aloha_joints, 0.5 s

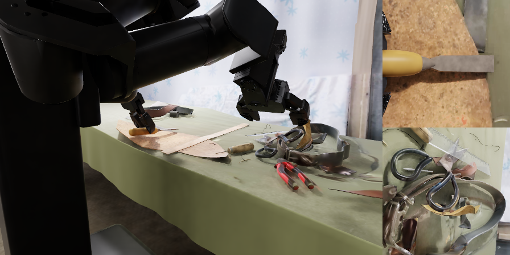R joints 57 -9 -48 -161 -30 48 31, 266 -327 143, 78 23 -58, 28 -96 -1, 82. L joints 34 60 -10 -154 92 29 74, 228 208 38, 47 3 -88, 5 -100 0, 29. Camera -345 -668 285, 66 71 -23, 73 -68 0
[0.586, 1.052, -0.171, -2.682, 1.601, 0.502, 1.292, 0.35, 0.993, -0.162, -0.835, -2.811, -0.522, 0.829, 0.542, 1.00]

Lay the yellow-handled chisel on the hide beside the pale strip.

[0.602, 1.043, -0.183, -2.666, 1.567, 0.498, 1.271, 0.00, 0.993, -0.162, -0.835, -2.811, -0.522, 0.829, 0.542, 1.00]
